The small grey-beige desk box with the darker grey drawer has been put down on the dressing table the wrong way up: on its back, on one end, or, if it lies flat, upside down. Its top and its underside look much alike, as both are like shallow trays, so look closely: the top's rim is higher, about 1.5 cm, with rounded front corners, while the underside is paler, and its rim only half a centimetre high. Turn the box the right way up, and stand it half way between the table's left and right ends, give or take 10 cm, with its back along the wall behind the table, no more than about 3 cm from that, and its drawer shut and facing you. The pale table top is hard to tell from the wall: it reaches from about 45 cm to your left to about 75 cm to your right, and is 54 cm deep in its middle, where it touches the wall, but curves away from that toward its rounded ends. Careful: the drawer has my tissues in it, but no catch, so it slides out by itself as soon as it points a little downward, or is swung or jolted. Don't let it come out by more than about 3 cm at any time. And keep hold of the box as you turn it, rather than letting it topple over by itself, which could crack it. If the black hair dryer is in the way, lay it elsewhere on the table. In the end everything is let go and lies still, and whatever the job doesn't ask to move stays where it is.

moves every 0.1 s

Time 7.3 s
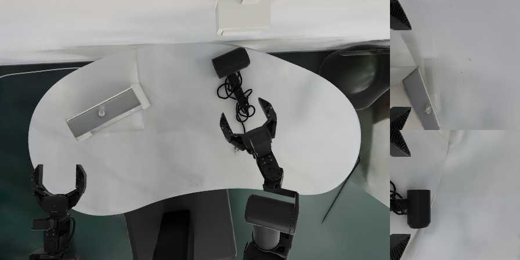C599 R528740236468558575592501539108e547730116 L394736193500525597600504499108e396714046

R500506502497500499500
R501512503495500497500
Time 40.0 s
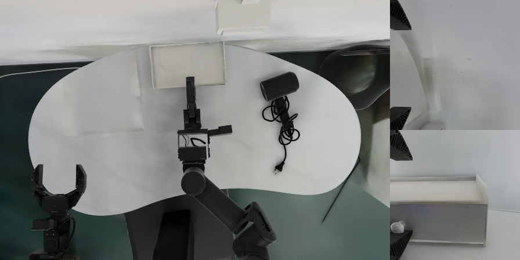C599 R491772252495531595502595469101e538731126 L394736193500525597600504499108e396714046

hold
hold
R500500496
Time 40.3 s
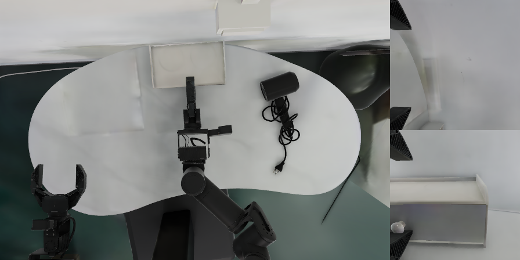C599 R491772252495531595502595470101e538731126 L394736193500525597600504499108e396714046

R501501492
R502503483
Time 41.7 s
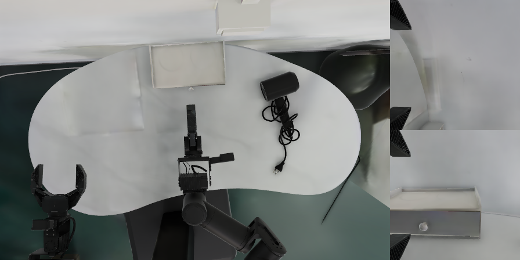C599 R492761233495530595501596470108e547730113 L394736193500525597600504499108e396714046

R501506496
R501504497
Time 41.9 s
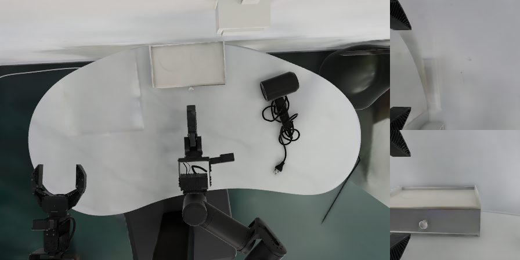C599 R492762232495530595502595470108e547730113 L394736193500525597600504499108e396714046

R501503499
R500501499
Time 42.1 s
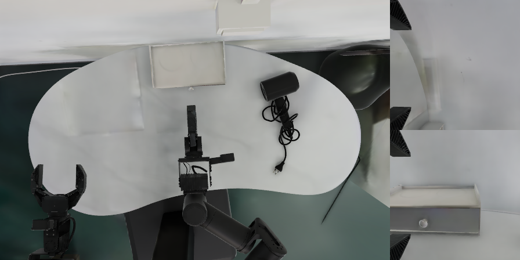C599 R492762232495531595502595469108e547730113 L394736193500525597600504499108e396714046

hold
hold
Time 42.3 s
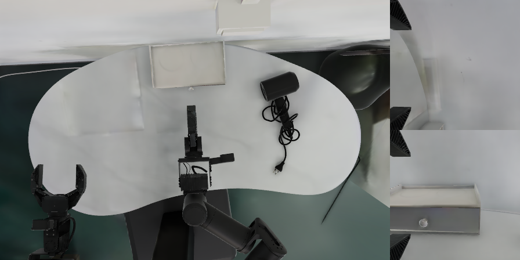C599 R492762232495531595502595469108e547730113 L394736193500525597600504499108e396714046

hold
hold
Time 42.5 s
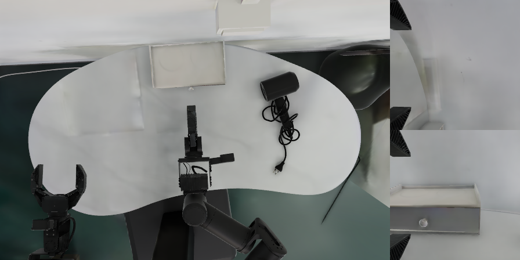C599 R492762232495531595502595469108e547730113 L394736193500525597600504499108e396714046

hold
hold
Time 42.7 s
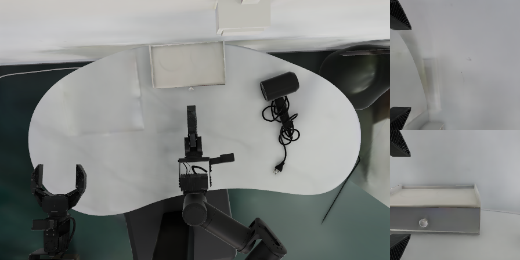C599 R492762232495531595502595469108e547730113 L394736193500525597600504499108e396714046

hold
hold
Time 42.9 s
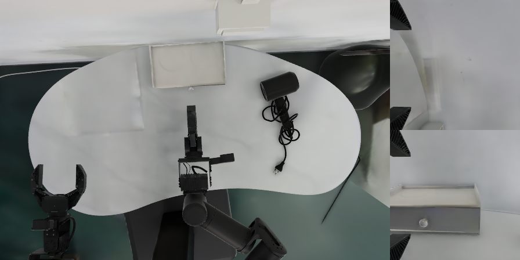C599 R492762232495531595502595469108e547730113 L394736193500525597600504499108e396714046

hold
hold
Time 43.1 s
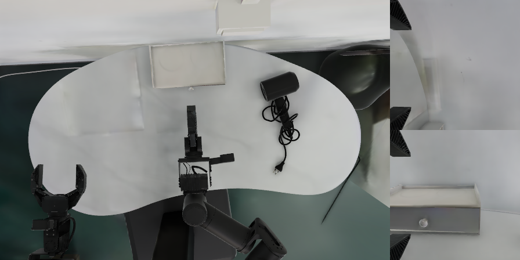C599 R492762232495531595502595469108e547730113 L394736193500525597600504499108e396714046

done
